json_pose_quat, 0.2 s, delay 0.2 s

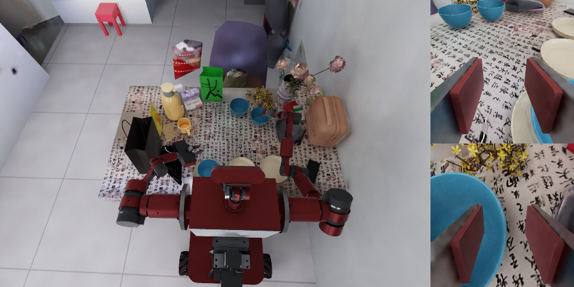R 727 -299 93, 59 3 -81, -19 -97 -17, 33. L 411 183 164, 48 -76 -44, -84 -53 1, 33. Camera -169 49 1375, 46 3 -89, 3 -100 -2
{"right": {"position": [0.727, -0.299, 0.093], "rotation": [0.051, -0.943, 0.116, -0.308], "gripper": 0.033}, "left": {"position": [0.411, 0.183, 0.164], "rotation": [0.260, 0.745, -0.406, 0.461], "gripper": 0.033}}

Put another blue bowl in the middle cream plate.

{"right": {"position": [0.727, -0.297, 0.071], "rotation": [0.053, -0.943, 0.116, -0.307], "gripper": 0.032}, "left": {"position": [0.409, 0.181, 0.161], "rotation": [0.263, 0.746, -0.407, 0.457], "gripper": 0.034}}
